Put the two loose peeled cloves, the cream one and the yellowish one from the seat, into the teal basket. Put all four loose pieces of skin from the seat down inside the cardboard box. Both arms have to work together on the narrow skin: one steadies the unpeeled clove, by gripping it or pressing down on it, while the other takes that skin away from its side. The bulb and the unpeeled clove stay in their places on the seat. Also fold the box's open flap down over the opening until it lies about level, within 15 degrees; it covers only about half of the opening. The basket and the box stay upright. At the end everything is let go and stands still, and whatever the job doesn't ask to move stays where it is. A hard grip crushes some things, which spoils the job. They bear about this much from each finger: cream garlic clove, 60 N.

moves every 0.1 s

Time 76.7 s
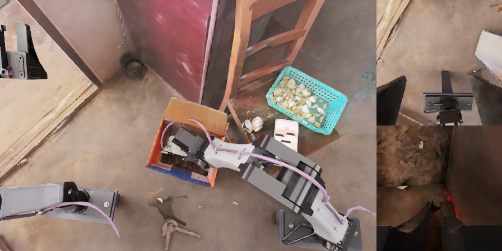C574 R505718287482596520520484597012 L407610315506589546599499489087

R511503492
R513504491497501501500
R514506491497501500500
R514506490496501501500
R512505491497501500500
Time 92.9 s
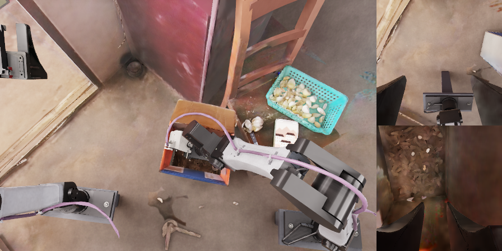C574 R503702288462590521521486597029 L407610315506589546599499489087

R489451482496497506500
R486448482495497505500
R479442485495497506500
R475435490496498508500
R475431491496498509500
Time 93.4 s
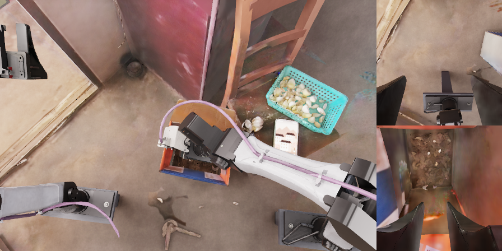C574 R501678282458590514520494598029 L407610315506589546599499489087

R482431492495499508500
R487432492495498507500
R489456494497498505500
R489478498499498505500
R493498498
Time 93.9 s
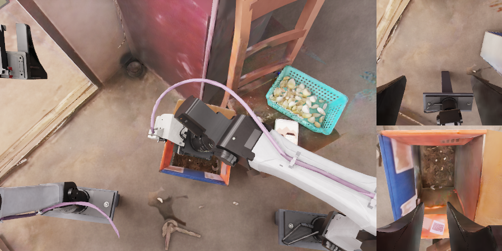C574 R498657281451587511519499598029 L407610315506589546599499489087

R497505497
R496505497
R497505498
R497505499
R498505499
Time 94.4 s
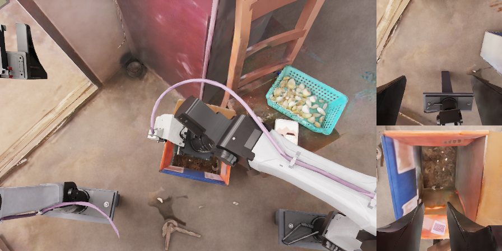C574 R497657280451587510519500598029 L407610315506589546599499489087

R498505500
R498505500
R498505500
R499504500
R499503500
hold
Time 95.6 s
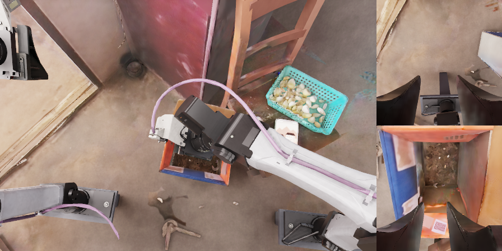C574 R499658281453588508519502598029 L413612315509588546599498486043

R532483509498505504500 L540508486504498498463
R530485506496508506500 L538508486504496498471
R527493502493509507500 L537510486503495499489
R526498501491511507500 L536511487502495499500
R525499500491512507500 L535511488503494499500
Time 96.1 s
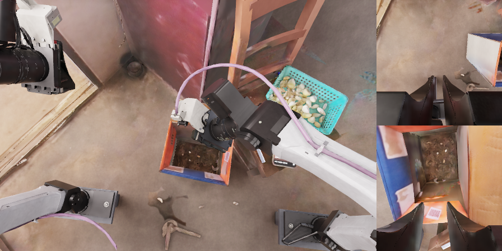C574 R509655285448585508530510595029 L432615310513585550598496481011

R523497500491512508500 L534511489503494498500
R523496500491512508495 L534510489504494498500
R523496500491512509495 L534510490504494499500
R523497500491512508492 L534510490504494499500
R522497499491512508492 L533511491504493499500
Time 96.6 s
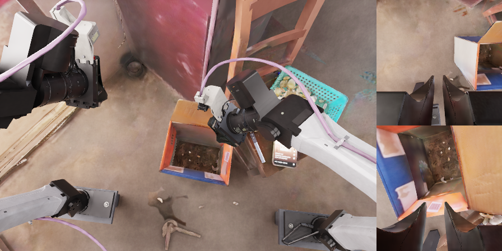C574 R516656288442581507543523587021 L450619305516583554598494479011

R522498500491513508492 L533513492504493499500
R522498500491513509492 L534515494504493499500
R522498500490513509493 L535517495503494500500
R521498500490512508494 L535518495503494501500
R521498500490512508495 L535518494503495501500
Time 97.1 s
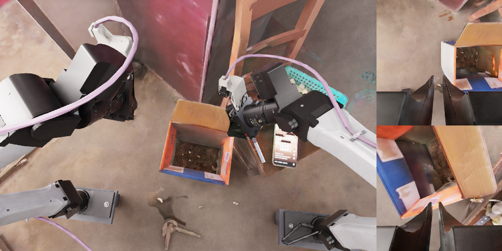C574 R523657292437577508555537575006 L467623300519579558597492479011

R520498500491512509495 L535518495504495500500
R520498500491512509500 L535518495504495500500
R520498500491512509500 L534518495504495501500
R519498500491512508500 L535519495504495501500
R519498500491512508500 L537517497505495500500
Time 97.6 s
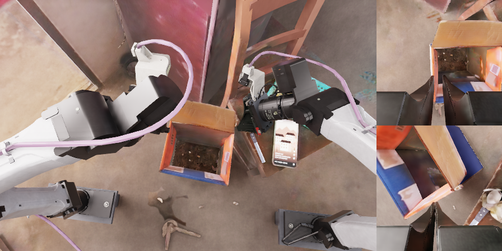C574 R530658295431572511562550560000 L483631296519578560597493478011

R519498501491512508500 L538513498506496498500
R519499501491512509500 L539510499507496497500
R519500501491512509500 L540508500507497497500
R518501500490512508500 L541508500507497497500
R517502500490512508500 L541510501507497497500
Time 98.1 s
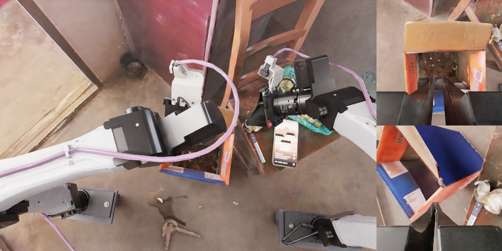C574 R537657300427566516565561544000 L500638294521574564597492477011

R517505500490512508500 L541510501507497497500
R517508500489512508500 L541510502507497498500
R517511499488512508500 L542510503507497498500
R516514500487512508500 L543510503507498497500
R515516499486512508500 L542510503507498497500
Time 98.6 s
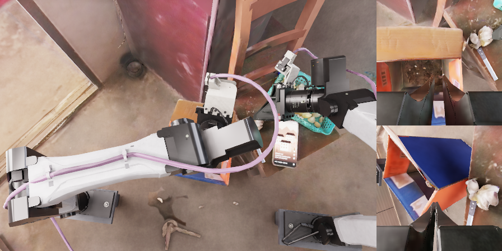C574 R543659304424561522565571527000 L517645293522571567597492476011

R512526500488509506500 L541510503507498497500
R509535500491506504500 L542511504507498497500
R508542500492504503500 L542512504506498498500
R507531495493502502500 L542513504505498499500
R506518491495502501500 L541513504505498499500
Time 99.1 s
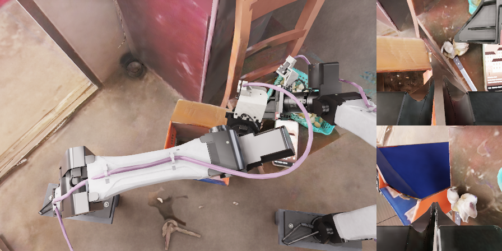C574 R545669308423559523563575518000 L535651294525567570596490476011

R504507491497501501500 L540514503505498499500
R504505491 L529524506504493499500
R504505491 L519531508503488498500
R504505491 L509528508502487498500
R504503493 L504525507502487498500
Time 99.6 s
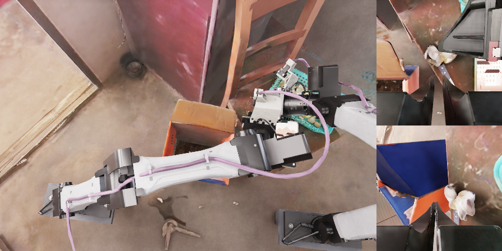C574 R546671306423560522563576516000 L544662295519566572598491483011

R502500497 L501520506503489497500
R501499499 L500518506503490497500
R500498499 L499517505503491498500
L497520505503493501500
R500497501 L496519504503494503500
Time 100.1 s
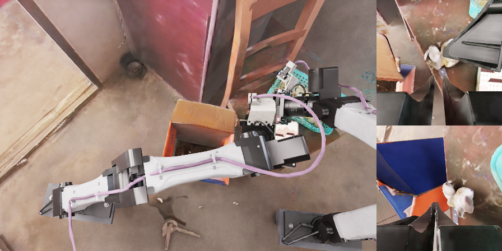C574 R546672305423560522563576515000 L543667296514566574599488492011

R500497501 L496516504503495503500
R500497501 L498512505503496502500
R500497501 L499510505503496501500
R500498501 L499510505504496502500
L498510505504496502500
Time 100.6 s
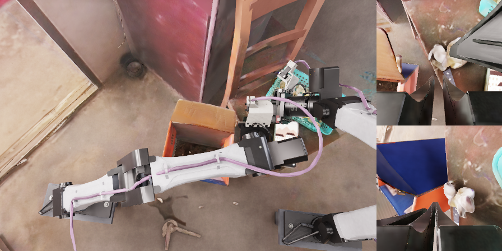C574 R546671306423559522563576515000 L542671297510566574599491495011

L499508504503497502500
L499505504503498501500
L500502504503498500500
L500502504503498500500
L500502504503498501500
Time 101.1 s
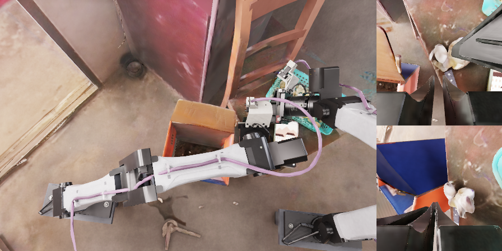C574 R546671306423559522563576515000 L542672297509566575600492496011

L500502503503498501500
L499503503503499501500
L499503502
L499502501
L498503499
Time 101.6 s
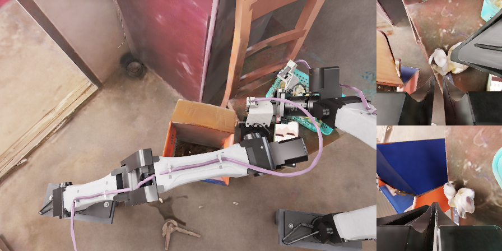C574 R546671306423559522563576515000 L543672298508564577600491497011

L498504499
L499504498
L499504498
L499504498
L499504498
L499503499
hold
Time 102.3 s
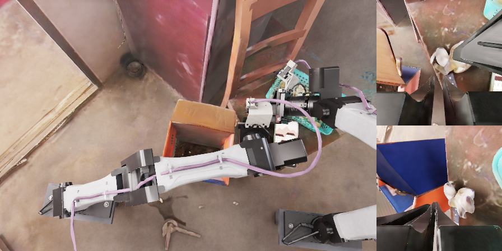C574 R546671306423559522563576515000 L542673298507564577600493497011

hold
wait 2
R499506501 L499504501500499501500
R498512501 L498508503500499502500
R498513499 L499507503
R495517497496500500500 L499505504500498502500
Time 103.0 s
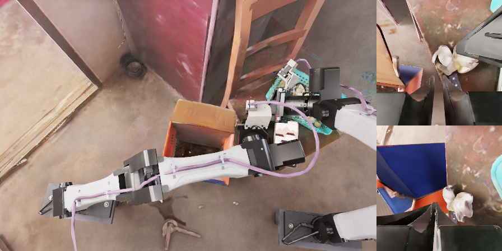C574 R546671307422558525563576519000 L541677298505565576600496497011

R494519497495500500500 L498502506500498502500
R494520497494500499500 L502498507
R494519495493500499500 L501496508501497499500
R494517495494500499500 L501494508501497499500
R495516496495500499500 L502494508502497498500
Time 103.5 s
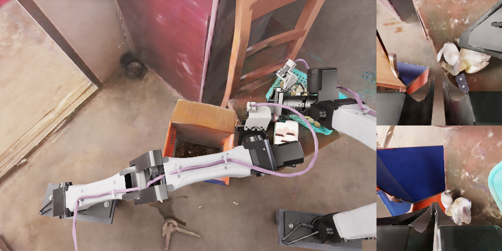C574 R545673308422557526562576519000 L540681298501565576600502497011

R496517495495500499500 L502494508502497498500
R497519494494500499500 L501494508502497498500
R498520493494499498500 L502492508501497497500
R498521493494499498500 L502491507501498497500
R498519494495499499500 L503490507501498497500
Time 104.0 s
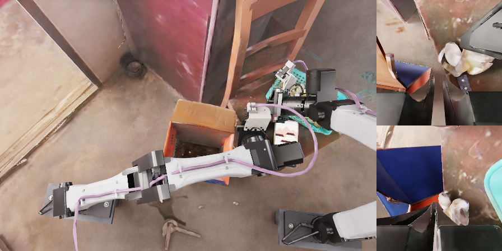C574 R545674308422557526562576518000 L539682298499565576600503498011

R498517494495499499500 L503490507501498497500
R498516494495499499500 L503490507501498496500
R498515495495499499500 L502491507501498497500
R498515495495499499500 L501492507501498497500
R498514495495499499500 L501492507501498497500
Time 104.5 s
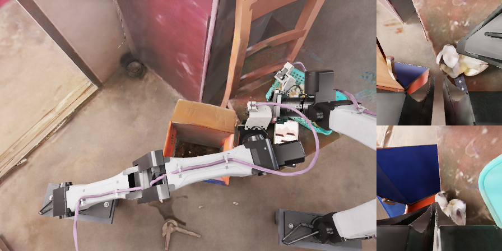C574 R545676308422558525562577516000 L540681299500565576600502499011

R498510496497499499500 L500495505
R497505497 L501495503
R498503498 L502496500
R500503499 L502496500
R501502500 L501497499
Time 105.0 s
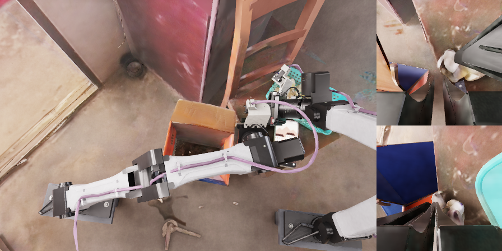C574 R545678307422559523562577516000 L540680300499565576600501500011

L501497499
L500498499
L500498499
hold
hold
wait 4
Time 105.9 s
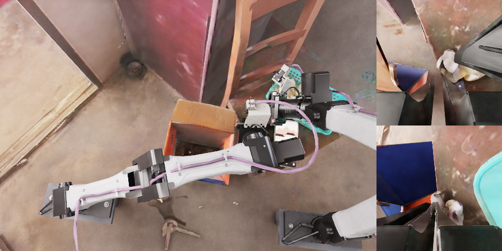C574 R545678307423559523563576516000 L540680300499565576600501500011

L500497499
L501496500
L501496500
R500501500 L501496503
L500497506
R500502500 L499497508500500501500
R500503500 L498499510
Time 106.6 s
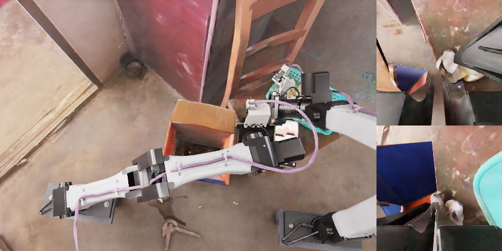C574 R545678307423559523563576516000 L540680300499564576600500501011

R500503500 L498501511
R500503499 L499504512500500503500
R500502499 L499507510500501503500
R500502499 L501512509500501503500
R500502499 L497522506499501506500
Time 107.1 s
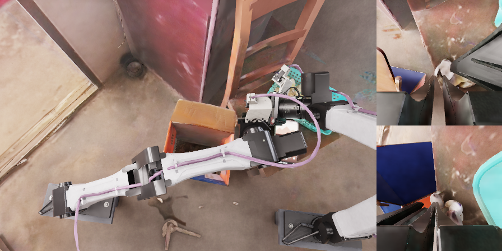C574 R545678307422559523563576516000 L541676303501564577600498501011

R500502500 L496524506499501506500
R500502499 L496526505499501506500
R500502499 L495527505499500506500
R501502499 L493527504498500507500
R501502499 L493527504498500507500
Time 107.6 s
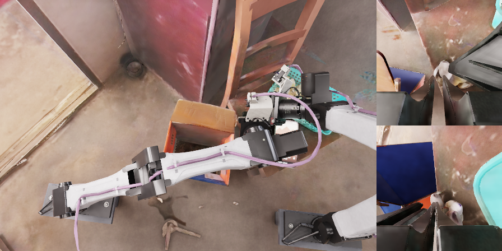C574 R545678307422559523562576516000 L541675303501563577600498500011

R501502499 L494527504499500506500
R501502499 L496525504499500505500
R501502499 L496522503499500505500
R501502500 L496517501499501505500
L496516501499500504500
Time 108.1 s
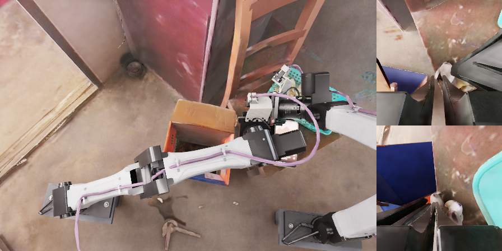C574 R545679307422558523562577516000 L541678304500564577600501500010

L496516501499500503500
L496515501499500503500
L496516501499500503500
L495515501499499503500
L495515501499499502500
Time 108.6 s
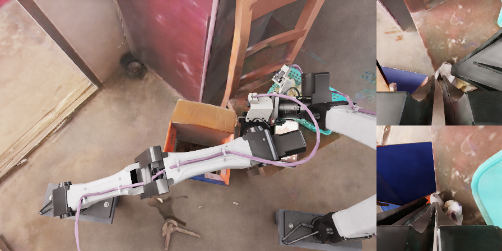C574 R545679307422558523562577516000 L541678304500563577600501499010

L496515501
L495516500498499502500
L495515501497499502500
L495515501497499502500
L496512499497499501500
L496508498497499501500
L496505497497499501500
L496502496497499500500
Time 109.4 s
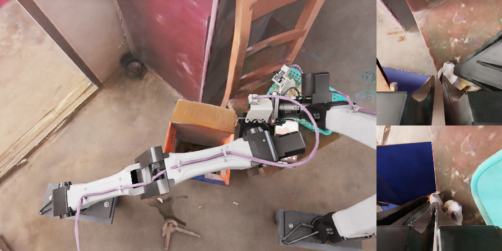C574 R545679307422558523562577516000 L540680304498563578600504499010

L499499497498499498500
L501492496498499497500
L502491496499499496500
L503490496499499496500
L503490496499499496500
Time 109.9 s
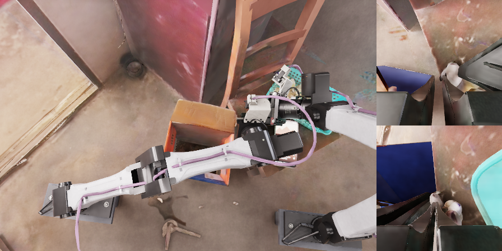C574 R545679307422558523562577516000 L539681304497563577600505500010

L503490496499500496500
L503490496499500496500
L503490496499500497500
L503490496498500497500
L504489496499501497500
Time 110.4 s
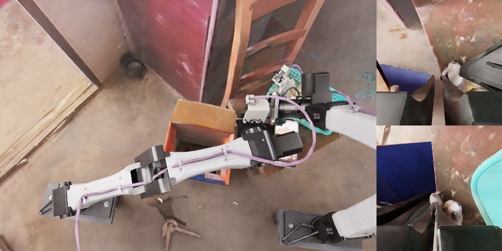C574 R545679307422558523562577516000 L539681304496564577600504501010

L505489497500501497500
L503490499
L502492501
L501494501
L501496501
L500496502
L500495502
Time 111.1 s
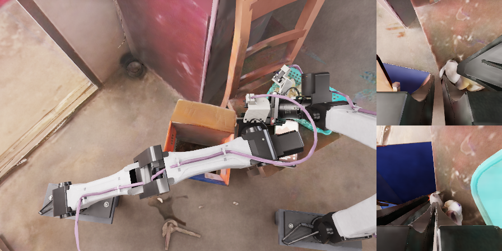C574 R545679307422558523562577516000 L539680303498565576600502501010

L500496502
L500498502
hold
hold
hold
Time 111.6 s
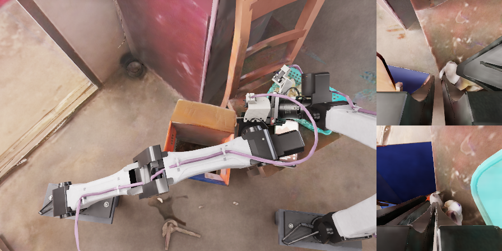C574 R545679307422558523562577516000 L539679304498564577600502501010

hold
L500503500
L500506500
L499509500499500502500
L497511499499500503500
L498513500
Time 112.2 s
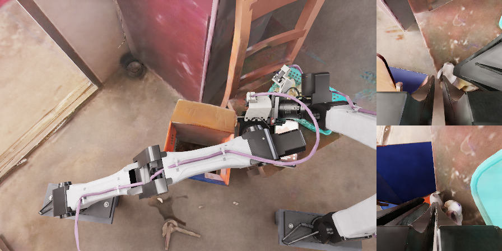C574 R545679307422558523562577516000 L540677304499564577600500501010

L497519500499500503500
L497520500499500504500
L495522500499500505500
L495522500499500505500
L496523501498501505500
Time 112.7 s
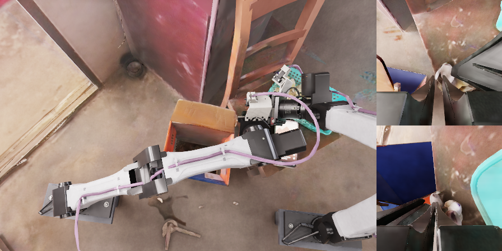C574 R545679307422558523562577516000 L541677304500563577600499501010

L496523500498501505500
L496523499498501505500
L495523499498500505500
L495523499498500505500
L495523499498500505500
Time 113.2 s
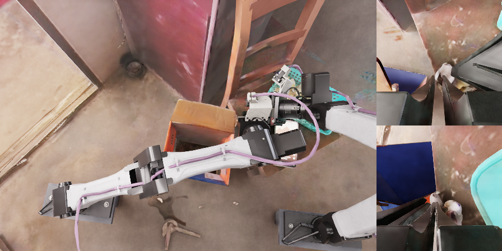C574 R545679307422558523562577516000 L541677304500563577600500500010

L496519499498500504500
L496518499498500503500
L496518499498500503500
L496518499498500503500
L496518499498500503500
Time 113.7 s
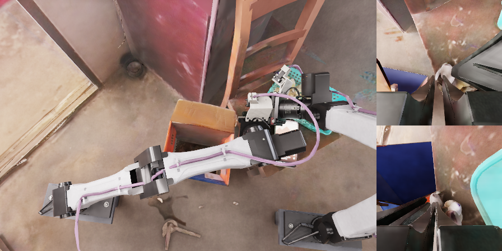C574 R545679307422558523562577516000 L541678304500563578600501500010

L496518499498500503500
L496518499498499503500
L496518499498499503500
L496518499498499502500
L496517499497499502500
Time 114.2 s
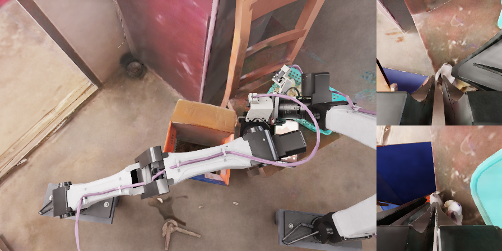C574 R545679307422558523562577516000 L541678304499562578600502500010

L496518499497499502500
L496517499497499502500
L496517499497499502500
L496511498497500502500
L495505496497501503500
L495505496497501503500
L496505496497500503500
L496505497498500502500
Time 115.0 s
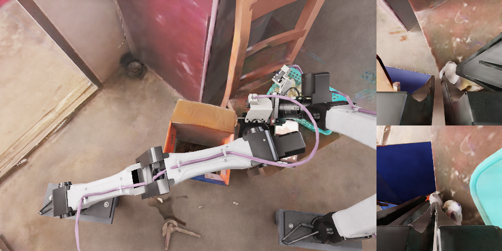C574 R545679307422558523562577516000 L539680303497563577600506499010

L500501498
L502493499
L500491499
L501491499
L500491499
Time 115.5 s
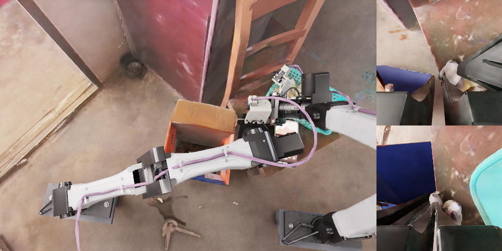C574 R545679307422558523562577516000 L539681303497563577600506499010

L501491499
L501491499
L502491500
L502492500
L501492501
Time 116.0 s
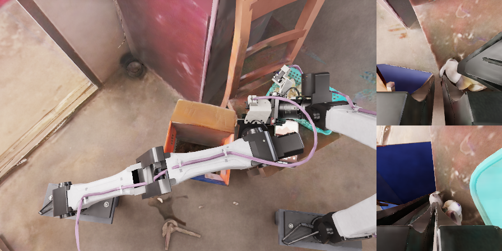C574 R545679307422558523562577516000 L539681303497565576600506499010

L501493501
L501494501
L501497501
hold
L501498501
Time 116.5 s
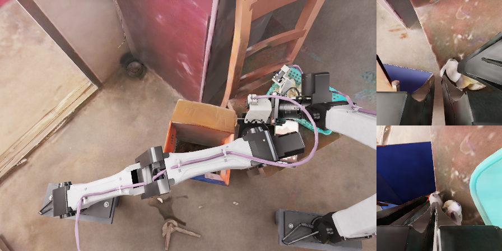C574 R545679307422558523562577516000 L539680303497564576600505499010

L502498501
L501498501
L501498501
L501499501
hold
L502501500499500499500
L503502500498500499500
L503504500496500498500
L501512499494500499500
